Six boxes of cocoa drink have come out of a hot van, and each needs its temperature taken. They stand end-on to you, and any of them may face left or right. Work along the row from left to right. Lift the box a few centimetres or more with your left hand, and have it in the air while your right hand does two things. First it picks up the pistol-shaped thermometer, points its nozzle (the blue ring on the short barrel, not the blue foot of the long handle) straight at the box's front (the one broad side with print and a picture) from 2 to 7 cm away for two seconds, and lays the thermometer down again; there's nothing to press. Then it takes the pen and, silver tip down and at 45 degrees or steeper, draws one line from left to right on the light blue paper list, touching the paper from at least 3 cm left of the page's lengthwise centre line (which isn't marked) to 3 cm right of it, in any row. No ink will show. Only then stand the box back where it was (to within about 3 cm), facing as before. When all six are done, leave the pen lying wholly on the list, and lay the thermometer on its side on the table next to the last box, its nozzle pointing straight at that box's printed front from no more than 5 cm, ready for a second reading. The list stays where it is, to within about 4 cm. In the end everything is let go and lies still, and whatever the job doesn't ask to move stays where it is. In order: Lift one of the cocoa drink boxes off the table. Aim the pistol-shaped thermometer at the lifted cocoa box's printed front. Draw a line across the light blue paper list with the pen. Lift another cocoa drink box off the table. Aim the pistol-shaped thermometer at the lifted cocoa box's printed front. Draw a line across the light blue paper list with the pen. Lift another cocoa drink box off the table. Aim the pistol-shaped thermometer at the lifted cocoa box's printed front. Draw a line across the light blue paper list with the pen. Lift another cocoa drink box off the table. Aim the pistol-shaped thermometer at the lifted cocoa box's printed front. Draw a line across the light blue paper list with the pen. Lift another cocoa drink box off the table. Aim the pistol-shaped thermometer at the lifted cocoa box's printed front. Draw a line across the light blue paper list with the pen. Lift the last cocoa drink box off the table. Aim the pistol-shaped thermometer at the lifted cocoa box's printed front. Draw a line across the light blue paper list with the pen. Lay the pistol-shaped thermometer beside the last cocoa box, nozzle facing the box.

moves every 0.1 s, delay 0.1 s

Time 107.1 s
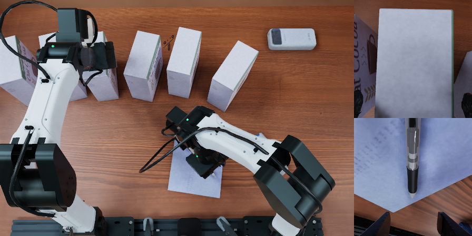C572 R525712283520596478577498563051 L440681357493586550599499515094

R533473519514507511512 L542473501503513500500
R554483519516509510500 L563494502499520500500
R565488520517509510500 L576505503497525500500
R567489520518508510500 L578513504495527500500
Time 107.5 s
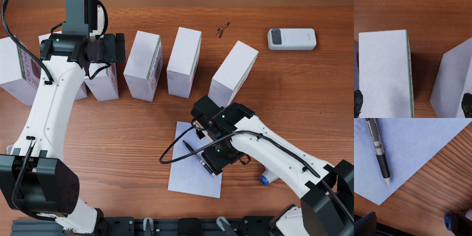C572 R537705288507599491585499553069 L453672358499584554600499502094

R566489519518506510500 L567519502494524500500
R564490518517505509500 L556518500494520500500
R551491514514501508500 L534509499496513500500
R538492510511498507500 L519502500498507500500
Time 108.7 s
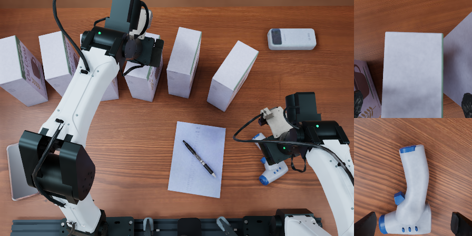C572 R567703296495599515592499538069 L475678360513586549597499477094

R498494502503498503500 L502482498504501500500
R498494502503499503500 L502482498504500500500
R498494501503499502500 L501483498504500500500
R498494502503499502500 L501483498503501500500
R498494501503499502500 L502483498503501500500
R498494502503499502500 L502483498504500500500
R498494502503499502500 L501482498504500500500
R498494501503499502500 L501483498503500500500
R498494502503498502500 L501483498503500500500
R498494502503498502500 L502483498504500500500
R498494501503499502500 L501495498503500500500
R498494502503499502500 L500507498
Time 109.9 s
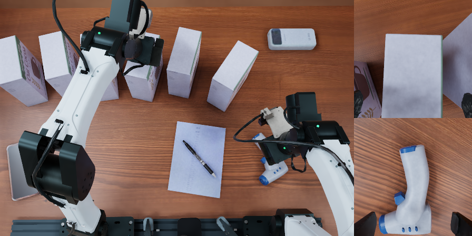C572 R567703296495599515592499538069 L475677361513586550597499477094

R498494502503499502500 L499519495
R498494501503499502500 L497527492
R498494501503499502500 L497523492
R498494502503499502500 L498518493
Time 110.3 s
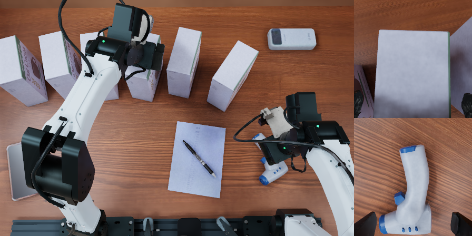C572 R567703296495599515592499538069 L476685362513585552597499477094

R498494502503498502500 L498514494
R498494501503498502500 L498513494
R498494501503499502500 L498508495501500500460
R498494502503499502500 L498503495500500500460
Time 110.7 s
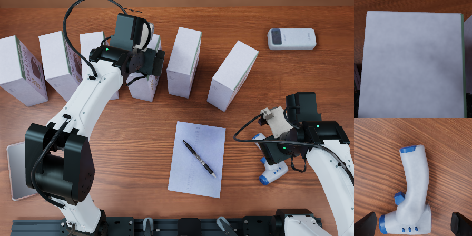C572 R567703296495599515592499538069 L475691361514584552597499477084

R498494502503499502500 L498498495500500501460
R498494502503499502500 L498497495500500501460
R498494501503499502500 L498497495500500501460
R498494501503499502500 L498497495500500501460
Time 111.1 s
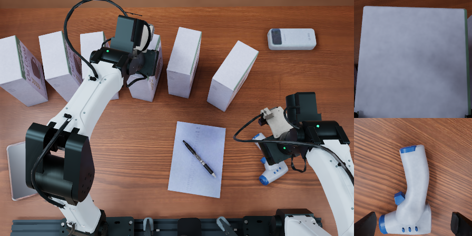C572 R567703296495599515592499538069 L475692361514584552597498477061

R499508503503499502500 L498497495500500501460
R499522505502499502500 L498497495
R499534503501499503500 L498484494
R499540500498499504500 L498470494499500501490
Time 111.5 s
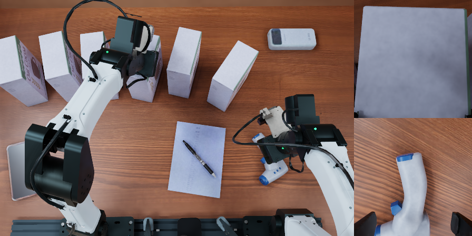C572 R567707299494598520592498538069 L475692360514585552597499477061

R498537498498499504500 L498450495
R497533498498499504500 L501433503504500499490
R497528498498499505500 L501429502509500498490
R497526498498499505500 L499434496511500497490
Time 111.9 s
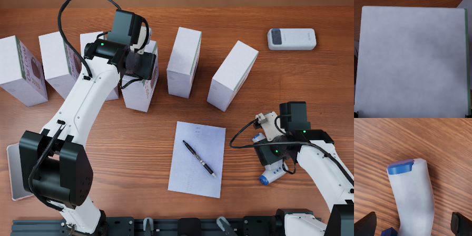C572 R567720299492598519593500538069 L473685354511590542597499477061

R497516497499498504460 L493452472509500498490
R497507497499498503460 L490464456508500498490
R497503497499498503460 L487474442506500498490
R497502497499498503465 L486480438504500499490
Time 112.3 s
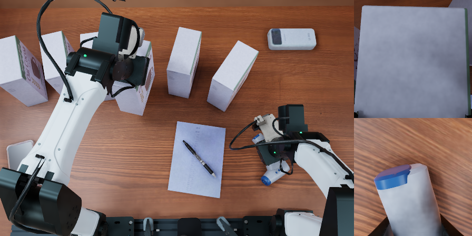C572 R567725299491598519593501538035 L470673342512588547597499477061

R497502497499498503465 L486484437503500499490
R497502497499499503465 L487486438503500499490
R498484497499499502490 L495486448504500499490
R498466498 L503487458504499498490
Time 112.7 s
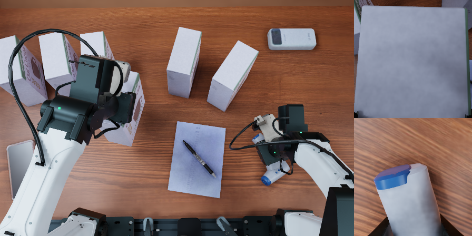C572 R567725299491598518593502538035 L464670318511587547597500477061

R497442511500503499490 L525488476503496497490
R495423535506506498490 L542490487501492497490
R490422556505518494490 L558491499501488496490
R486429564501528491490 L564487508501483495490
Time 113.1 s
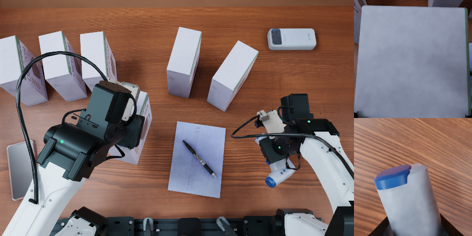C572 R566709298492599509593504535035 L472669306512588547597500474061

R483441566495537490490 L569481515504479494490
R483446566494542489490 L570479516505478493490
R486454557497538490490 L570479515505478493490
R488461549500533492490 L569480515505479493490
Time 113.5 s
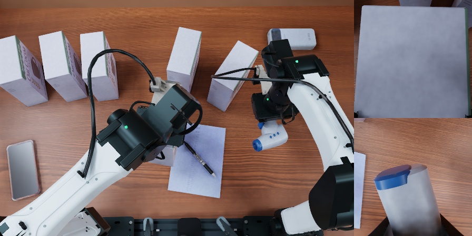C572 R560691316504600497600496507035 L495667307508589545599499484061

R495475530502523495490 L559482514506481493490
R498486518504514497490 L549484512506484494490
R500492508503507498490 L528487510506487495490
R500492506503504499490 L516488510506491496490
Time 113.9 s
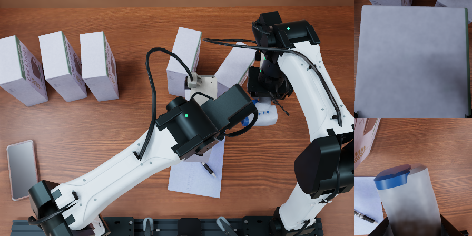C572 R558685325508599494598491485035 L513665308504589546600497497061

R500492506503502499490 L508489509505494497490
R500492506503501499490 L508489508505496497490
R500492506503501499490 L508491507504497498490
R500492506503500499490 L507492507504497498490
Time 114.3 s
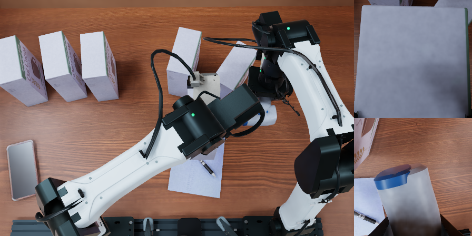C572 R558685325509599494598490483035 L514664309504588548600495501061

R499492506 L507492507504497498490
R499492506 L507492507504498498490
R499492506 L507493507504498499490
R500493506 L507492507504498499490
R500492506 L507492507504498498490
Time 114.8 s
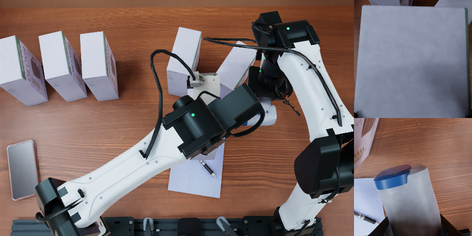C572 R558684325509599494598490483035 L514664309504588548600495501061

R500494504 L507492507504498499490
R500495504 L507493507504498499490
R500495504 L508492507504498498490
R499495504 L507492507504498498490
R499495504 L507493507504498499490
R500495503 L507493507504498499490
R500495503 L508493507504498498490
R500495503 L508492507504498498490
R500495503 L507493506504498499490
R500495503 L507492506504498499490
R500495503 L508493507504498498490
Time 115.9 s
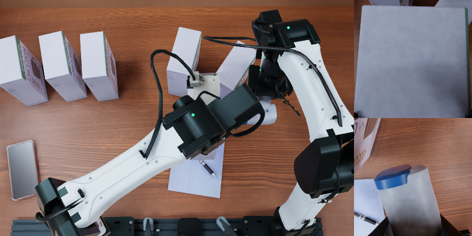C572 R558684325509599495598490483035 L514664309503588548600495501061

R500496503 L508492507504498498490
R500498502 L507493506504498499490
L507493506504498498490
L508492507504498498490
